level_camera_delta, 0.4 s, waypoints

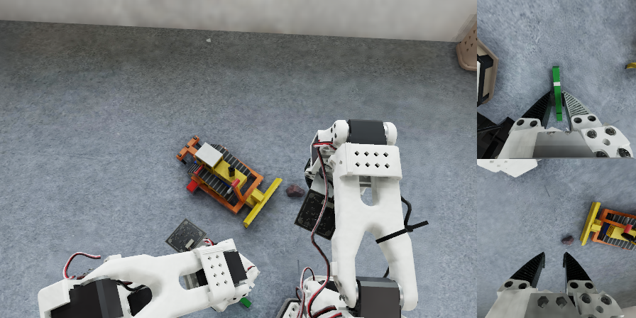R 116 443 167, 1 100 4, -89 -1 46, 16. L 9 540 55, 0 100 0, 62 0 79, 7. Camera 553, 3 91 41, 100 -3 0

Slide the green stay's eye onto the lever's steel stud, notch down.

R500500500500500500501 L499490500499500502493
